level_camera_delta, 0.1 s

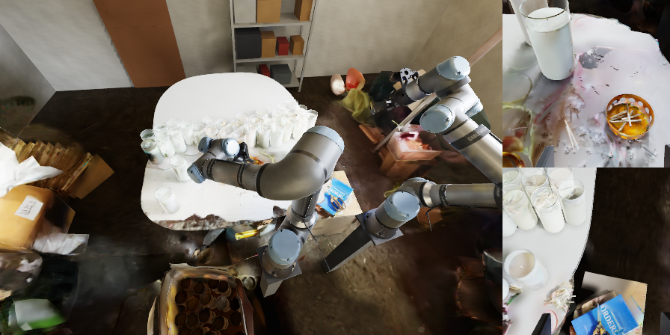R 585 590 786, -17 87 46, 95 2 32, 88. L 16 857 657, 70 70 12, 14 3 -99, 87. Camera 1023, 0 79 61, 100 0 0

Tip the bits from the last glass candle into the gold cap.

L450477435495505510501
